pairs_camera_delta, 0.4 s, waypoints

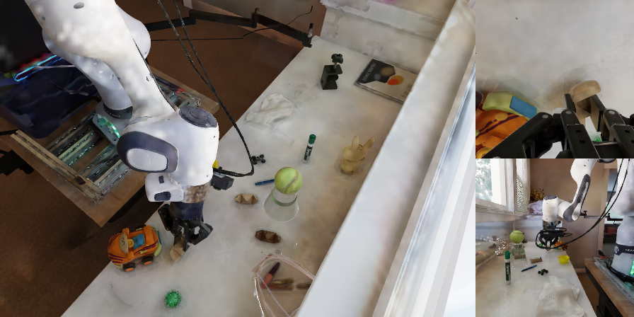R -134 203 731, -19 81 55, 89 38 -26, 22. Camera 745, 0 -57 -82

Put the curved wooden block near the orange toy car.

position x=+0 y=+11 z=+1 rotation rx=-0.7 ry=+0.2 rz=+0.5 grip=-22
